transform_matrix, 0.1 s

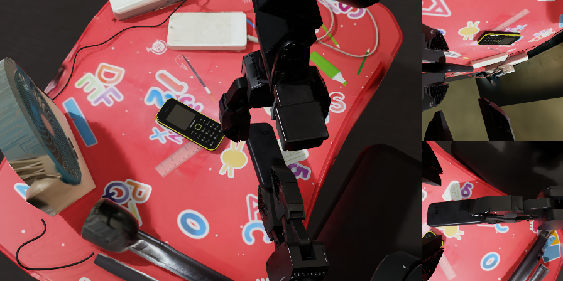R 246 -39 137, -10 10 -99, 75 66 -1, 69. L 216 1 79, 67 -73 -15, -13 -31 94, 14. Camera 126 324 985, 20 -33 -92, -85 -52 0
right matrix: -0.652 0.752 -0.099 0.246 0.746 0.659 0.097 -0.039 0.138 -0.010 -0.990 0.137; gripper: 0.069
left matrix: 0.734 -0.134 0.665 0.216 0.606 -0.312 -0.732 0.001 0.306 0.940 -0.148 0.079; gripper: 0.014

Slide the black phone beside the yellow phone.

right matrix: -0.625 0.774 -0.103 0.260 0.766 0.633 0.110 -0.040 0.150 -0.010 -0.989 0.145; gripper: 0.070
left matrix: 0.743 -0.160 0.650 0.226 0.580 -0.332 -0.744 0.001 0.335 0.930 -0.154 0.084; gripper: 0.000
